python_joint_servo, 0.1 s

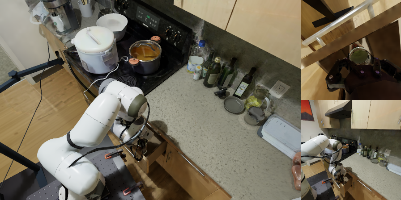R joints 21 67 2 -126 9 195 31, 386 154 217, 3 2 -100, 32 95 3, 73. Camera 131 -335 1528, 32 48 -82, 83 -56 0
arm.servo_j([0.373, 1.161, 0.028, -2.197, 0.156, 3.399, 0.533])
arm.gripper.move(0.073)

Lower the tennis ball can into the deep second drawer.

arm.servo_j([0.384, 1.173, 0.021, -2.174, 0.177, 3.385, 0.515])
arm.gripper.move(0.034)
